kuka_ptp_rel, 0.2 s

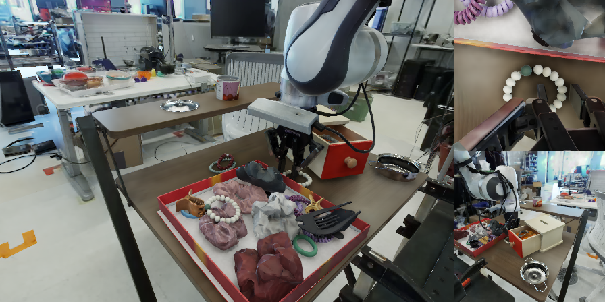R joints -1 46 -1 -109 -1 156 80, 605 -20 14, -1 0 -100, 98 18 -1, 32. Camera 278 428 336, 69 -55 -46, -61 -79 4

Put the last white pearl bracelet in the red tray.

GRIP(32.0)
